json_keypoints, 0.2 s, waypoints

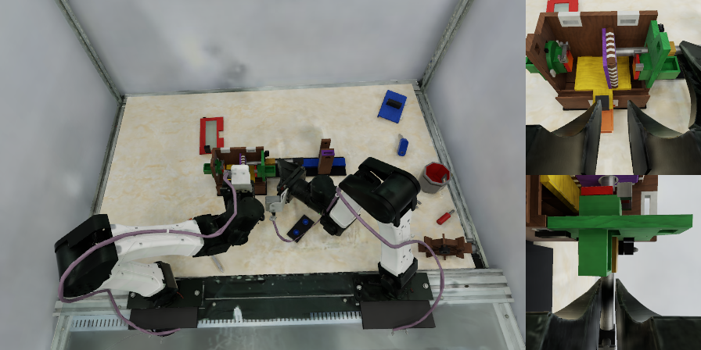R 348 -21 102, 65 75 -8, 12 0 99, 13. L 253 86 151, 97 -4 -24, -4 -100 1, 24. Camera -194 7 963, 51 2 -86, -2 -100 -4
{"right": {"points": [269.2, -111.2, 112.1, 345.5, -20.8, 86.2, 349.5, -20.8, 118.8]}, "left": {"points": [136.2, 90.0, 179.9, 251.8, 63.5, 151.4, 253.4, 107.5, 151.0]}}

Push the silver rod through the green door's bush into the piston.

{"right": {"points": [268.4, -113.3, 110.6, 343.6, -22.9, 75.2, 349.9, -22.8, 126.8]}, "left": {"points": [136.0, 89.5, 178.3, 251.5, 64.2, 148.3, 252.8, 107.3, 148.1]}}
